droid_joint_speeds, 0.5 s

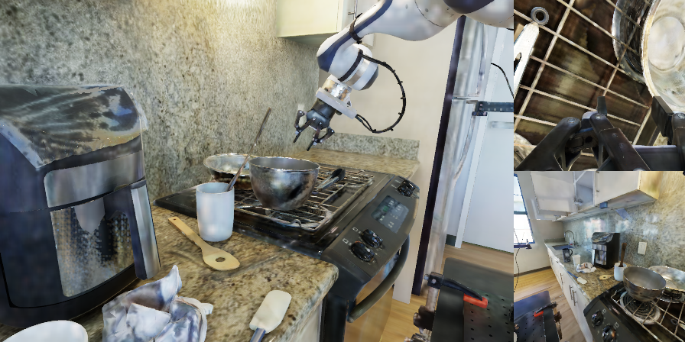R joints -49 38 13 -83 26 126 5, 646 -403 178, 41 28 -87, 76 43 49, 48. Camera 209 551 355, 52 -81 -25, -84 -55 2

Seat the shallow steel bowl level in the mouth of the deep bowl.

[-0.01, 0.00, 0.03, 0.02, 0.02, -0.02, -0.04, 0.46]
